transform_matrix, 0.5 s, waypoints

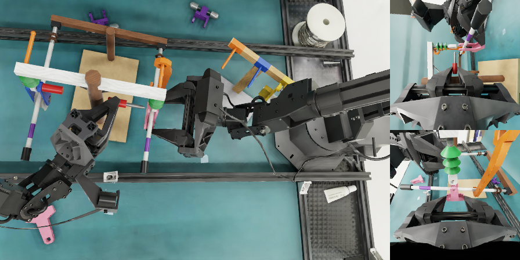R 3 -79 106, 11 88 -47, 99 -14 -2, 53. L -1 3 170, 77 -63 -9, -10 2 -99, 12. Camera -171 -3 758, 22 -22 -95, -3 -97 22
right matrix: 0.078 0.990 0.115 0.003 0.460 -0.138 0.877 -0.079 0.884 -0.016 -0.466 0.106; gripper: 0.053
left matrix: -0.624 -0.102 0.774 -0.001 -0.780 0.023 -0.626 0.003 0.046 -0.994 -0.094 0.170; gripper: 0.012

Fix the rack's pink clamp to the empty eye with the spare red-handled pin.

right matrix: 0.077 0.989 0.124 0.002 0.460 -0.145 0.876 -0.078 0.884 -0.010 -0.466 0.107; gripper: 0.041
left matrix: -0.620 -0.112 0.777 0.003 -0.783 0.012 -0.622 0.003 0.060 -0.994 -0.095 0.171; gripper: 0.000
